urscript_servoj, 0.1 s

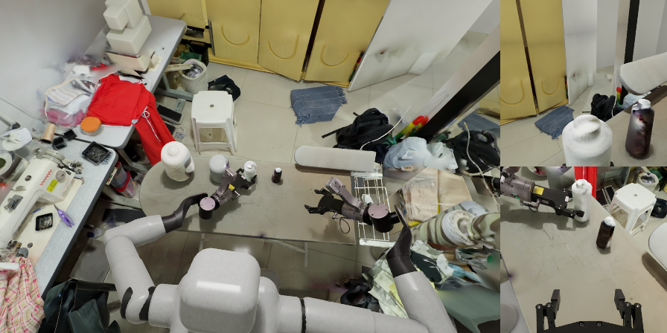R joints 46 99 -52 -111 68 19 47, 388 -275 166, 41 67 -62, 85 -53 -1, 70. L joints -49 39 79 -99 -62 3 23, 529 -23 50, 76 -60 -26, -62 -79 0, 50. Camera 19 -47 1144, 45 2 -89, 7 -100 2
servoj([0.7951, 1.7308, -0.9051, -1.9445, 1.1797, 0.3323, 0.8155]) # right
rq_move(3) # right
servoj([-0.8519, 0.6784, 1.3829, -1.7243, -1.0904, 0.0593, 0.3932]) # left
rq_move(75) # left

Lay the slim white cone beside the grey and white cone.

rq_move(0) # right
servoj([-0.8432, 0.6728, 1.3902, -1.7157, -1.0805, 0.0475, 0.3937]) # left
rq_move(1) # left
